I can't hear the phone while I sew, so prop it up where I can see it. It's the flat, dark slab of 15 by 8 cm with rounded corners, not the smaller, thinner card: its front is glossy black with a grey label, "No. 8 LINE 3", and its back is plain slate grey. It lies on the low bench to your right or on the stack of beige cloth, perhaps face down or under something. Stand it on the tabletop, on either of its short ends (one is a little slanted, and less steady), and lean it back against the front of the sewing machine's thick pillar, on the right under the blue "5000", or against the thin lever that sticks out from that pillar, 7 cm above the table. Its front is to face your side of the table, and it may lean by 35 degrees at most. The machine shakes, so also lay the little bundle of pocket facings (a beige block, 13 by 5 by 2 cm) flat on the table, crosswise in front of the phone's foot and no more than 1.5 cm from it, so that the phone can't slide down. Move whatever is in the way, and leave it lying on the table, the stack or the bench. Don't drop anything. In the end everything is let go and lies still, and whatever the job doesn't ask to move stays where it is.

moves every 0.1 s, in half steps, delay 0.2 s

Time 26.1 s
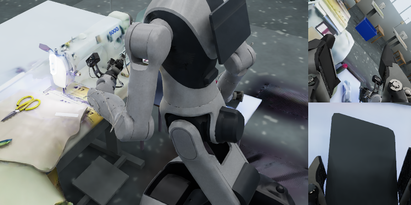C538 R612818674541554574591479465085e594712595 L463728620525491596560423477044e485716492

R443450517502442488490
R435444508503440490490
R432440503503440490490
R425436496505442488490
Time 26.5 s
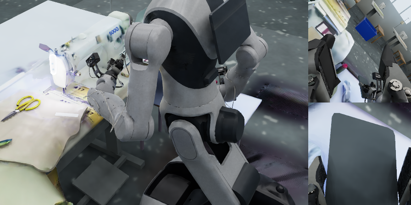C538 R599808678510551586596471506085e606703597 L463728620525491596560423477044e485716492

R418434491506440490490
R414432484506440492490
R413430481508442491490
R409430480509442492490
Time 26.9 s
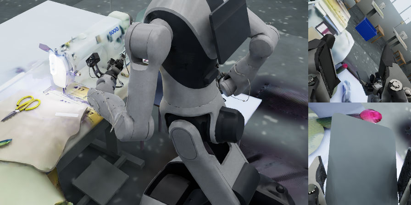C538 R582795676476547585582463544085e618692602 L463728620525491596560423477044e485716492

R406430478510440495490
R406430475510440495490e532448551
R406428472511442493490e529450556
R406428472511442496490
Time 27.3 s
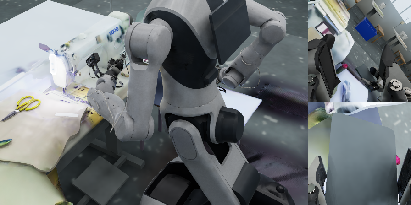C538 R562781671444544570555456571085e626681612 L463728620525491596560423477044e485716492

R401428471511440496490
R400430470511440496490
R398430468513440498490
R398432465514440499490
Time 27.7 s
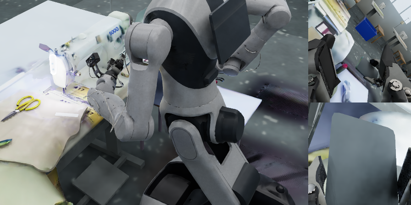C538 R542767664421542544519448583085e629672627 L463728620525491596560423477044e485716492

R396432464513440500490e490478573
R396432464513440500490e485488566
R397430470516444503490
R394432467516442506490
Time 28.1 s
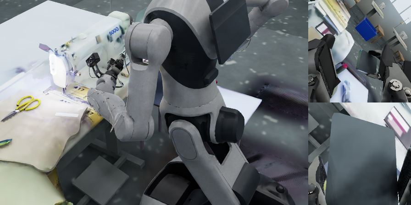C538 R521755656409541510482441579085e627667644 L463728620525491596560423477044e485716492

R392432463516440506490
R391432462517440504490e447524586
R389432460518440507490e427520598
R387430466518442510490
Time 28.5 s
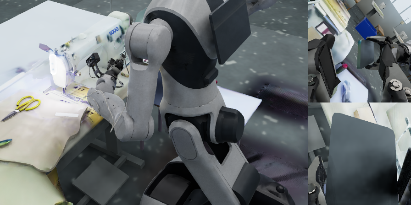C538 R501743648413542475452435559085e617666663 L463728620525491596560423477044e485716492

R388434462518440507490
R399444461517442504490
R409454462520442501490
R429470466518454500490e336410541
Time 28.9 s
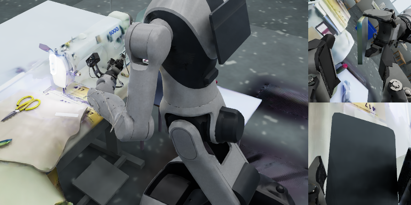C538 R480730641425540448439427532085e592660684 L463728620525491596560423477044e485716492

R447476473512468502490
R478490486503486500490
R490494497
hold
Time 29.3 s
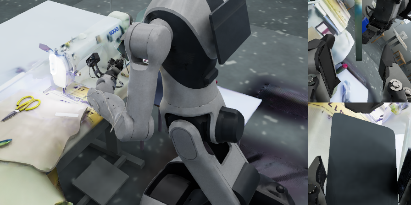C538 R469726636439546435434425509085e567645693 L463728620525491596560423477044e485716492

hold
hold
L506498518
L510496535
L516494556
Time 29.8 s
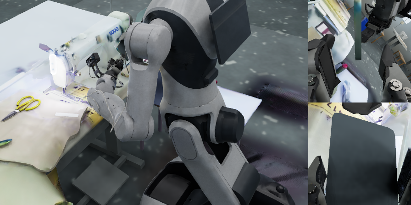C538 R469726636439546435434426510085e565645693 L464728621524491597560423478044e485717493

L517494567500500497500
L514492554
L510494535
L504500517500500500460
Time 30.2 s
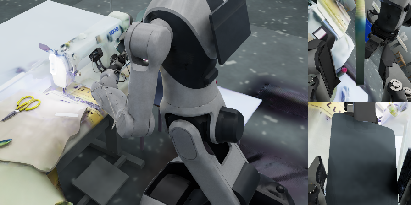C538 R469726636439545435434425510085e565645693 L467727632524491597559422478044e485719500

L502500507500500500460
L500500503500498500469
L502500501500500500489
L502498501500500500491
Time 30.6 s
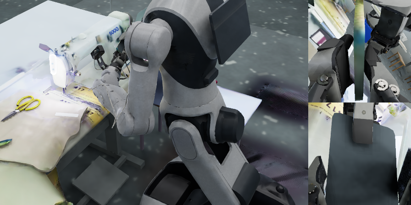C538 R469726636439545435434425510084e565645693 L467727634524491597559422478009e485720503

L502498501500500500491
L502500501500500500491
hold
L500498500
L500498500
L500500500
R501500498500500500520 L500500500
R501500498500500500520 L500500500
R500500500500500500516
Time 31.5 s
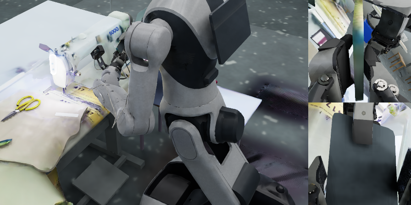C538 R469725636439545435434425510087e565645693 L467727634524491597559422478009e485720503

hold
hold
hold
hold
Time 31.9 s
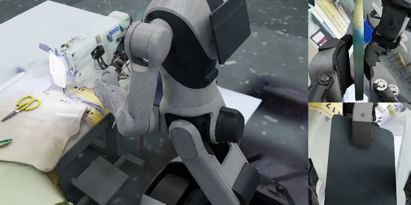C538 R469725636439545435434425510103e568645693 L467727634524491597559422478009e485720503

R513492506
R526480512
R545464518
R553452524503502500500
R536456520503508500500 L500498500496502483491
R513458509503510503500 L500500500492504467491
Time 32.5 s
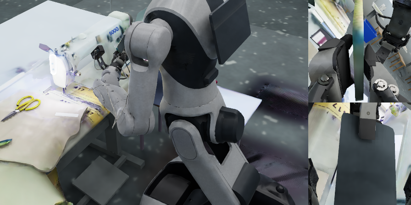C538 R479721639441549436431428508103e581651690 L467727634524491597559422478009e485720503

R502474501502506504500 L503500500484506442491
R487474500497504510500 L503500500478508421491
R496496502 L504496498479510414491
L501496498479510411491
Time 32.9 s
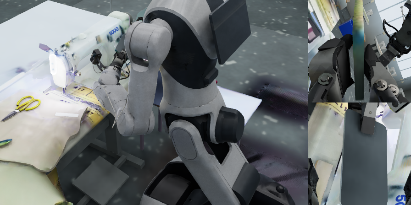C538 R481716641438549439433427510103e597666683 L467728634524492597520403487009e486720503

L503496500480508409491e535508517
L503496500479508408491e544508519
L500494500479508408491
L498492499480508409491
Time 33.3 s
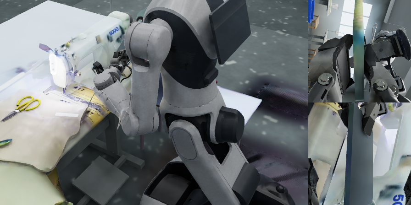C538 R481716641438549439433427509103e597666683 L468728634525493597453412505009e491721505

L498492499480508409491
L500492500480508409491
L497492500480506409491
L497490500480506409491
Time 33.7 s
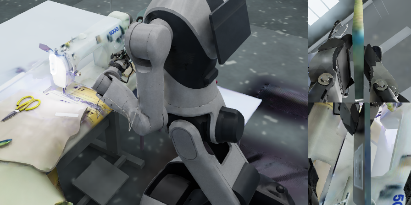C538 R481716641438549439433427510103e597666683 L468728634526493596409464522009e499722510

L494490500481504408491
L501492498477510401491
L510494498474514391491
L514490496475516381491e462500465
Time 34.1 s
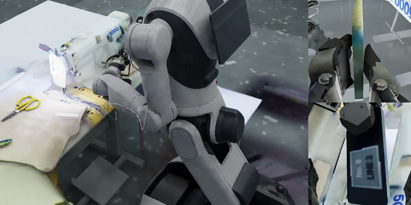C538 R481716641438549439433427509103e597666683 L466728634523492597405521524009e505722514

L518488494480518394491e454500458
L526492494483520409491e459500465
L522494495488516443491e476500479
L513494498497508485491
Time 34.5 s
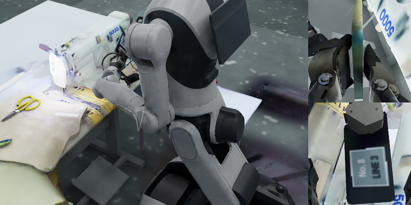C538 R481716641438549439433427509103e597666683 L466728634522491597435573522009e502722512

L502492501
L502492501
L500492500
L500494500
